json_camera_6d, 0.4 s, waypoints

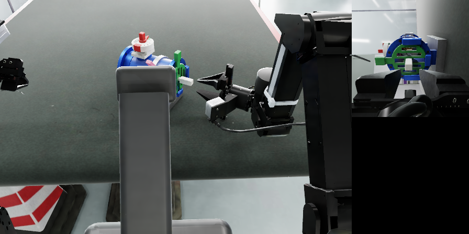R 66 -85 723, -87 -31 38, 1 76 65, 33. L -342 -74 555, 15 15 98, -97 -14 17, 59. Camera 507, -1 -75 -66
{"right": {"position": [0.066, -0.085, 0.723], "rotation": [0.488, -0.566, 0.664, 0.008, 0.763, 0.646], "gripper": 0.033}, "left": {"position": [-0.342, -0.074, 0.555], "rotation": [-0.168, 0.977, -0.127, -0.974, -0.145, 0.174], "gripper": 0.059}}

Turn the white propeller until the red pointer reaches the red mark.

{"right": {"position": [0.031, -0.099, 0.734], "rotation": [0.473, -0.543, 0.694, -0.013, 0.783, 0.622], "gripper": 0.034}, "left": {"position": [-0.342, -0.074, 0.555], "rotation": [-0.168, 0.978, -0.128, -0.974, -0.144, 0.175], "gripper": 0.060}}
